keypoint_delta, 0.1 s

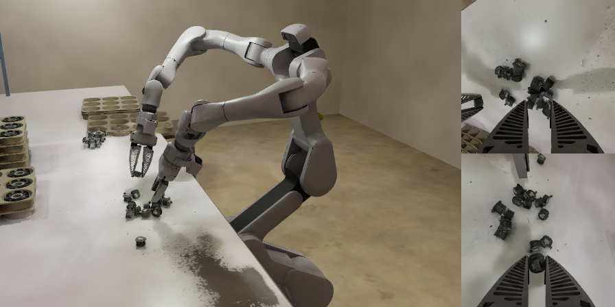R -360 734 1790, -16 88 -45, -92 -30 -26, 31. L -264 728 1590, -45 84 30, 10 38 -92, 44. Base. Camera 820, 0 34 94, 100 0 0

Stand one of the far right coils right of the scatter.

R500510539490470452511478469 L486489519499502490532517504
